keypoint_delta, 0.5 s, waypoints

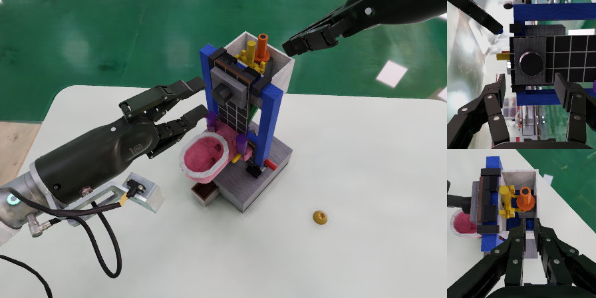R 94 274 322, -49 77 41, 68 4 73, 10. L -47 333 276, 81 1 59, -1 100 0, 59. Camera 651, -3 87 49, 100 3 0

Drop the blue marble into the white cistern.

R492510507506499508492499493 L500502500500502501499493499
